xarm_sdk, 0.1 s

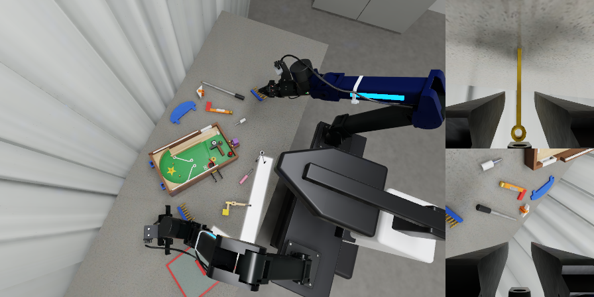R 330 -284 220, 77 0 -63, 51 60 62, 29. L 514 355 64, 70 33 -64, -43 90 -1, 34. Camera 303 190 962, 11 -26 -96, -92 -39 0
right.set_servo_cartesian([330.3, -284.0, 220.2, 135.4, 27.4, 115.3])
right.set_gripper_position(298)
left.set_servo_cartesian([514.4, 354.6, 63.9, -179.3, 50.3, -153.7])
left.set_gripper_position(343)

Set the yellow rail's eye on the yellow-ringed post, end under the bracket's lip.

right.set_servo_cartesian([330.3, -284.0, 220.3, 135.4, 27.4, 115.3])
right.set_gripper_position(293)
left.set_servo_cartesian([515.4, 353.9, 58.5, -179.4, 50.0, -154.4])
left.set_gripper_position(332)
